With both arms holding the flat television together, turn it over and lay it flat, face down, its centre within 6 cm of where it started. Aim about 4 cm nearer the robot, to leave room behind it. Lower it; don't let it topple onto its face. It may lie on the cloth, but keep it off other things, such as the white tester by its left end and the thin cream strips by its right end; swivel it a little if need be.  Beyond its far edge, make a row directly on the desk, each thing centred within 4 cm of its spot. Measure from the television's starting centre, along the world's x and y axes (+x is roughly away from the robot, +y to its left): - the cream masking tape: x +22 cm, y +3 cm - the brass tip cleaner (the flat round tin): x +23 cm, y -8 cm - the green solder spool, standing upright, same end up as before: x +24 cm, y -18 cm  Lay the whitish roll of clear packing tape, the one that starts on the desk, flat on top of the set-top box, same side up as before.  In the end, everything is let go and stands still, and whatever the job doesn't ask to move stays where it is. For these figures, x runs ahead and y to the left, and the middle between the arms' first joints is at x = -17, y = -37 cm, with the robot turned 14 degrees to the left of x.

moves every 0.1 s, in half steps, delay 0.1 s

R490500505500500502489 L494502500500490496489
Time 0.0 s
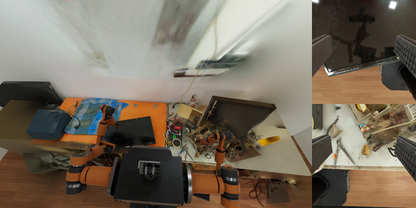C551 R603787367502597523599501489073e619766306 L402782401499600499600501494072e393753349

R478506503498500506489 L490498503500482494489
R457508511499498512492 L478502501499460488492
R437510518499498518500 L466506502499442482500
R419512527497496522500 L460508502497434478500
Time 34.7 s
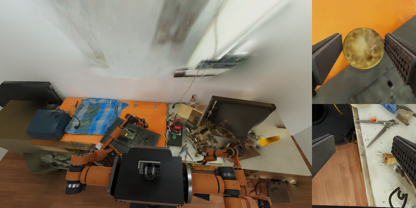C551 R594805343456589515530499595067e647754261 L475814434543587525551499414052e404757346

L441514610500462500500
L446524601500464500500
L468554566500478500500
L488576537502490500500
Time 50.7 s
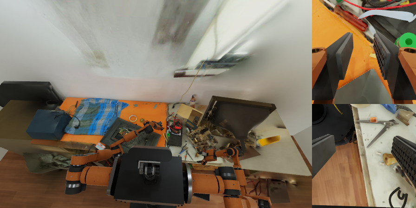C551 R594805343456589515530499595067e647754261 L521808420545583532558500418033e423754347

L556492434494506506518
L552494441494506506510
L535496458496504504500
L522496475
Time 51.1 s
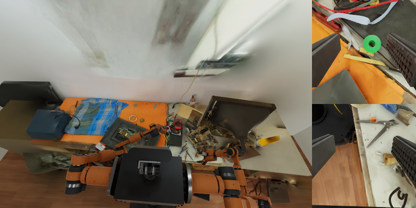C551 R594805343456589515530499595067e647754261 L532806407543586527554499416057e431753345

L509500489
L502500496
hold
hold
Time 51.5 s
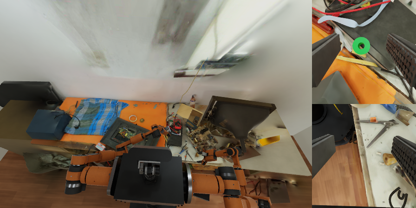C551 R594805343456589515530499595067e647754261 L534806405543586526554499416057e434753344

hold
L502516504
L506532506
L508552507
L509564509
L506556508
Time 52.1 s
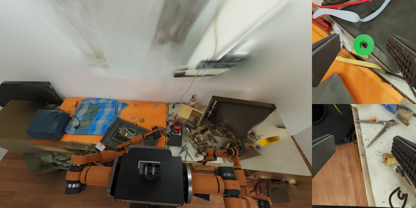C551 R594805343456589515530499595067e647754261 L534814407542587527554499416057e434754344

L504542504
L502526502
L502516500
L502508500
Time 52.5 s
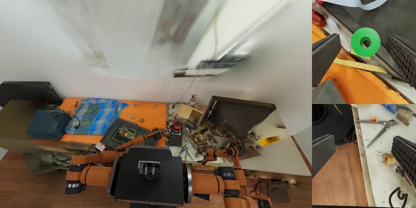C551 R594805343456589515530499595067e647754261 L535822407542587527555499416057e435754343

hold
hold
hold
L502500500500502502494
L504500500500502502494
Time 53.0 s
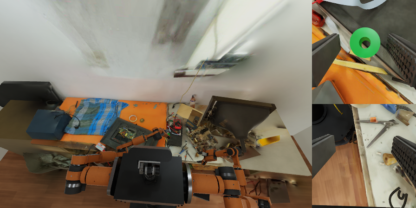C551 R594805343456589515530499595067e647754261 L535823407542587526554499416056e435754342

L504500500500500500487
L504498500500500500487
L504498500500500500487
L504500500500500500487
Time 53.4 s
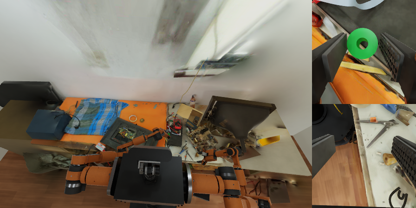C551 R594805343456589515530499595067e647754261 L536823407542587526554499416039e436754342

L502500500500500500487
L500500500500500500487
L500500500500500500494
L500500500500500500494
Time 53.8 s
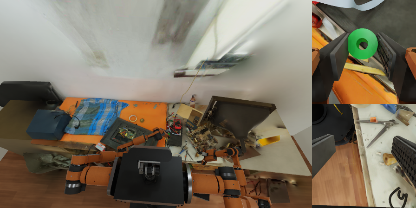C551 R594805343456589515530499595067e647754261 L536823407542587526554499416033e436754342

L498488500500500500494
L498474498500500500504
L492446500
L486424503
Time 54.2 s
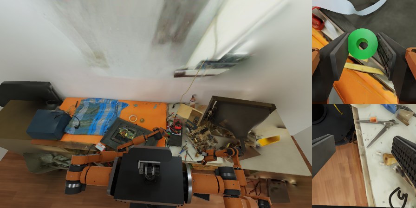C551 R594805343456589515530499595067e647754261 L536819407542587526554499416033e435753343

L454442535500494500500
L424470565500488500500
L409494584500486502500
L409504590500486500500
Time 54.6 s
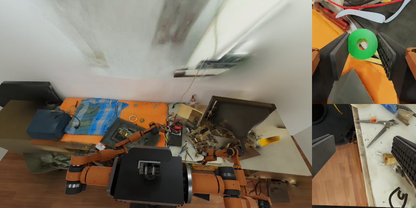C551 R594805343456589515530499595067e647754261 L526809415541587528559499419033e430752347

L407506592502486500500
L407508590500486500500
L407508588500486500500e446474539
L407508590500486500500e448470539
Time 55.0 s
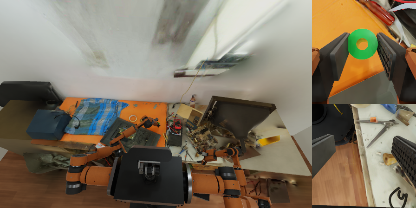C551 R594805343456589515530499595067e647754261 L507810434538587532566499425033e420749353

L411518586500486500500
L421528581500488500500
L451558553500492500500
L480580527
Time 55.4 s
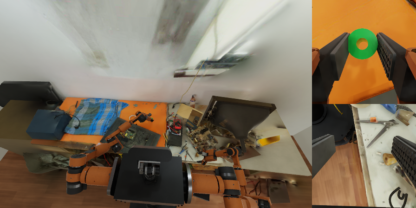C551 R594805343456589515530499595067e647754261 L489816451535587536573499432033e414744359

L494578508
L502562504
L504536500
L502516500
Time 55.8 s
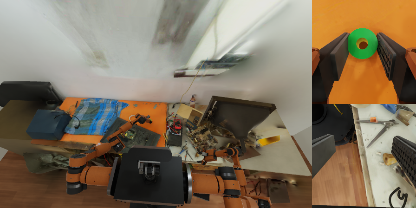C551 R594805343456589515530499595067e647754261 L487831454534587536574499433033e417744359

L500508500
hold
Le492496504
Le492496504
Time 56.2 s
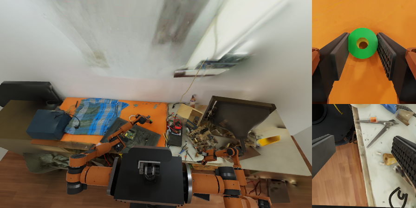C551 R594805343456589515530499595067e647754261 L487832454534587536574499432033e418743360

hold
hold
hold
hold
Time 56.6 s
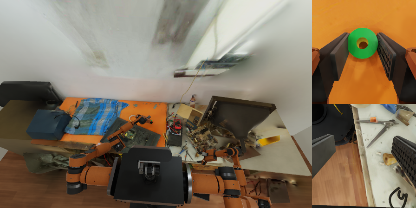C551 R594805343456589515530499595067e647754261 L488832454535587536574499432033e418743360

hold
hold
hold
hold
R492500500500500496500 L500500500500500500528
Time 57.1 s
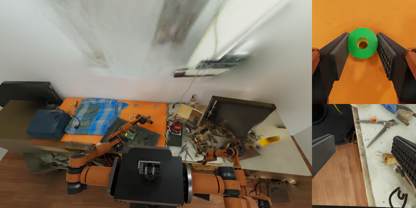C551 R594805343456589515530499595067e646755262 L489832453535587536573499432033e418743360

R484500499498500492500 L500498500500500500528
R450506499495498484500 L498488500500500500521
R418514501493498478500 L498478498500500500505
R396518500494498474500 L496452494
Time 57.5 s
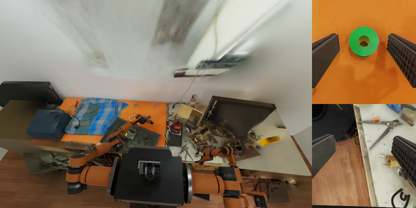C551 R588806342465593512530500595067e642758269 L488831453535587536573499432059e416743360

R388520501494498472500 L494430492
R386522501494498474500 L479418479
R388524503495498478500 L468414466
R406522502495498482500 L453436455
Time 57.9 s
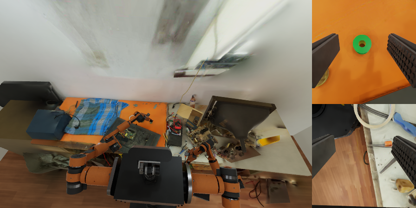C551 R566811342483598506531499595067e623769288 L486815450535587536574498432059e409745359

R424520501495498486500 L449454449
R450514501498498492500 L462476460
R470508500500500494500 L474488474
R486504499 L487494489
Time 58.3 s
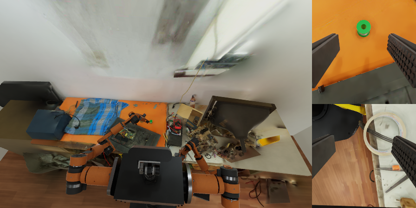C551 R552815342492600504530499596067e607773297 L478806442535587536573499432059e397748356

R494500500 L496498496
hold
hold
R504506500500490500466
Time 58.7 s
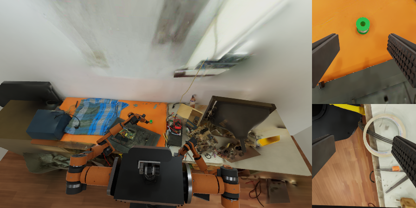C551 R551815342493600504530499595067e606773298 L477806441535587536573499432059e396749355

R506514500500480502466
R514526501500464500476
R518534501500452500495
R520536501500450500505
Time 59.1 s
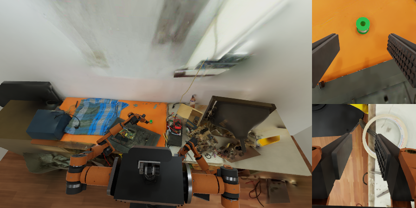C551 R552819342492600502510499600030e611772299 L477806441535587536573499432059e396749355

R520536501500448500500
R518540503500454500500
R518544503500460498500
R510540499500476498500
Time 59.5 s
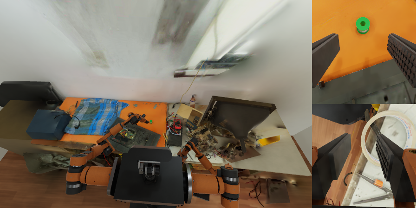C551 R556827343492600499473499596032e619769300 L477806441535587536573499432059e396749355

R502532500500494500500
R500522500
R500514500
R500506500
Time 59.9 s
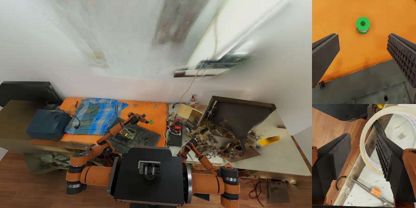C551 R557833343492600499467499594032e621769299 L477806441535587536573499432059e396749355

hold
hold
hold
R500500500500500500467
R500500500500500500467
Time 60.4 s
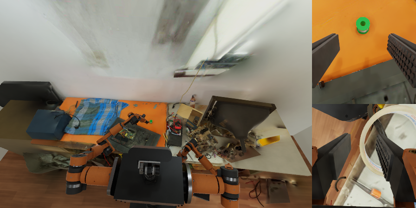C551 R557834343492600499467499594027e621769299 L477806441535587536573499432059e396749355

R500500500500500500478
R500500500500500500493
R500500500500500500493
R500500500500500500493
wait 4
R500488500
R500476500
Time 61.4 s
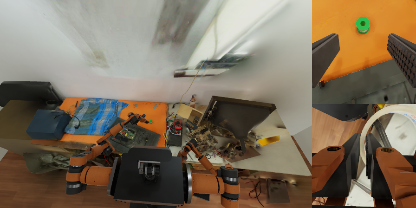C551 R557833343492600498467499594007e621769299 L477806441535587536573499432059e396749355

R500452500
R502430502
R500424528
R495426554
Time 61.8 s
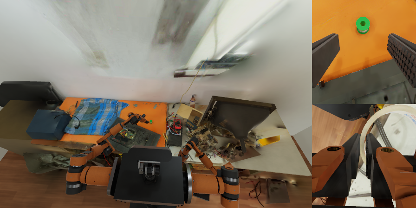C551 R558823343493600498466499594007e620767304 L477806441535587536573499432059e396749355

R491456589
R489486613
R487496623
R487496623
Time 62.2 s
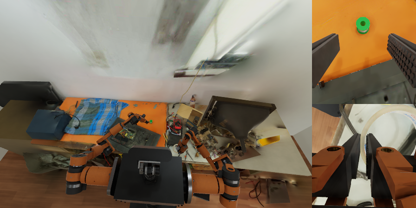C551 R556815363492600498467499594007e614763319 L477806441535587536573499432059e396749355

R487504615
R488514607
R492530561
R495542518
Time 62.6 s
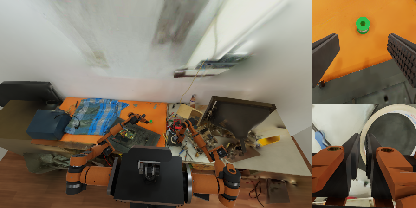C551 R554817385492600499467499594007e608757331 L477806441535587536573499432059e396749355

R498534498
R500518498
R500506500
hold
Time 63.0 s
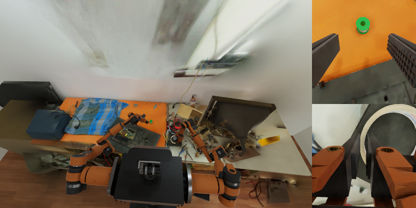C551 R554823386493600498467499594007e607758331 L477806441535587536573499432059e396749355

hold
hold
R500500500500500500534
R500500500500500500534
R500500500500500500528
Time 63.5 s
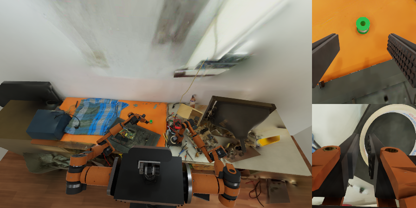C551 R554823386492600498467499594021e607758331 L477806441535587536573499432059e396749355

R500500500500500500509
hold
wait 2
R500488500
R500476500
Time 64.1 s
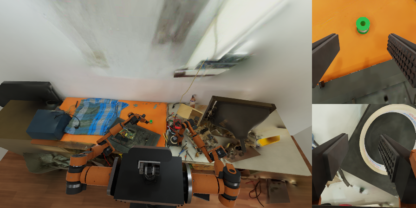C551 R554823386493600498467499594038e607757331 L477806441535587536573499432059e396749355

R502448500
R502424502
R502424504
R500432502
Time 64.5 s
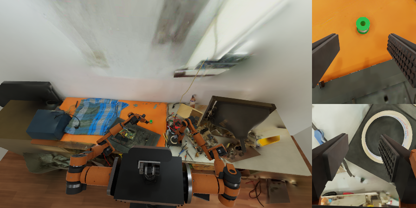C551 R554811386493600498466499594038e607755334 L477806441535587536573499432059e396749355

R500452500
R502470502
R500486500
R500496500
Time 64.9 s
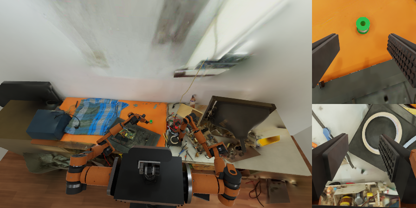C551 R554803386493600498467499594038e607752338 L477806441535587536573499432059e396749355

hold
hold
hold
hold
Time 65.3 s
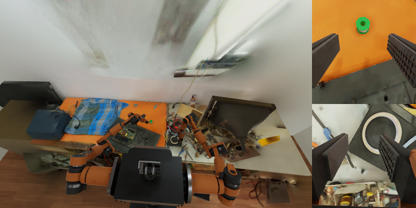C551 R554802386493600498467499594038e607752338 L477806441535587536573499432059e396749355

hold
hold
hold
hold
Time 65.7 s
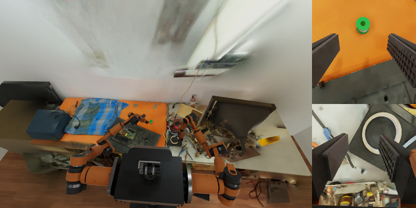C551 R554802386493600498467499594038e607752338 L477806441535587536573499432059e396749355

hold
hold
hold
hold
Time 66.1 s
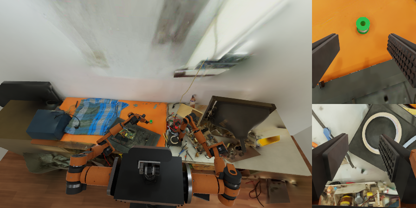C551 R554802386493600498467499594038e607752338 L477806441535587536573499432059e396749355

done
